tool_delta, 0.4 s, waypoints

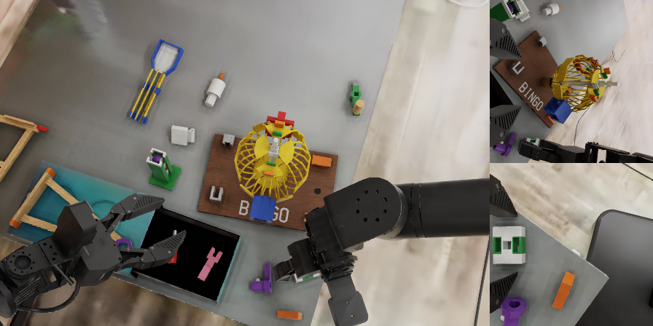R 116 1002 139, -1 100 0, -96 -1 -29, 72. L -125 830 193, 68 57 47, 57 0 -82, 61. Camera 1013, 0 94 33, 100 0 0

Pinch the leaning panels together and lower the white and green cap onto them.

R501501501500500499459 L500500500500500500501
